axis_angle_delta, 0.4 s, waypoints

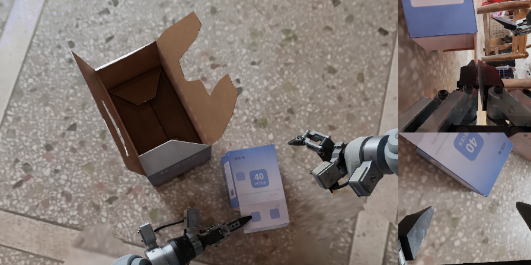R 296 -258 116, 31 47 -83, 78 37 50, 91. L 204 -107 70, 16 -97 -17, -9 -19 98, 3. Camera 131 32 1329, 23 -7 -97, -30 -95 0

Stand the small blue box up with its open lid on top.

right position: -0.5 1.0 0.2; rotation: 0.89 -0.44 0.15 2.6; gripper: 9.0
left position: -0.8 2.4 2.0; rotation: -0.24 0.89 0.40 10.8; gripper: 0.0
